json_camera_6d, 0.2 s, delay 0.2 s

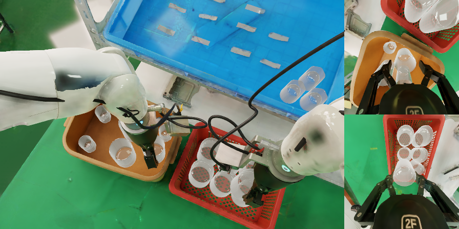R 190 168 696, -1 38 92, 37 -86 36, 65. L -54 95 830, 9 37 92, 14 91 -38, 90. Camera 886, 0 -38 -92
{"right": {"position": [0.190, 0.168, 0.696], "rotation": [-0.930, -0.342, 0.134, 0.367, -0.859, 0.357], "gripper": 0.065}, "left": {"position": [-0.054, 0.095, 0.830], "rotation": [0.986, -0.164, -0.026, 0.142, 0.914, -0.380], "gripper": 0.090}}

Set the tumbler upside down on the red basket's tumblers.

{"right": {"position": [0.190, 0.171, 0.700], "rotation": [-0.930, -0.342, 0.134, 0.367, -0.859, 0.358], "gripper": 0.086}, "left": {"position": [-0.054, 0.095, 0.837], "rotation": [0.986, -0.166, -0.027, 0.143, 0.914, -0.379], "gripper": 0.038}}
